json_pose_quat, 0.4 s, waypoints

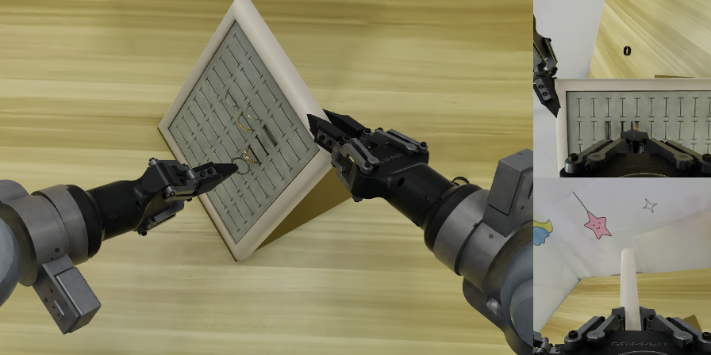R 415 13 202, 63 68 -37, 48 -72 -51, 16. L 371 95 148, 48 -71 -51, -30 42 -86, 1. Camera 97 40 1000, 30 2 -95, 6 -100 0
{"right": {"position": [0.415, 0.013, 0.202], "rotation": [0.362, -0.821, -0.100, -0.430], "gripper": 0.016}, "left": {"position": [0.371, 0.095, 0.148], "rotation": [0.143, -0.259, 0.830, -0.472], "gripper": 0.001}}

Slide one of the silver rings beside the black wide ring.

{"right": {"rotation": [0.362, -0.820, -0.100, -0.431], "gripper": 0.000}, "left": {"position": [0.300, 0.051, 0.148], "rotation": [0.136, -0.265, 0.840, -0.453], "gripper": 0.000}}
